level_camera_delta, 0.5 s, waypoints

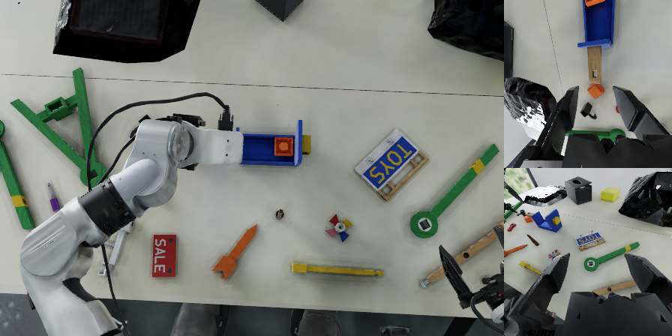R 319 697 58, -29 42 86, 95 0 31, 82. L -84 741 225, 17 94 30, -10 32 -94, 48. Camera 834, 0 97 24, 100 0 0

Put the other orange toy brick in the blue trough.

R500500500 L463516516476437480502
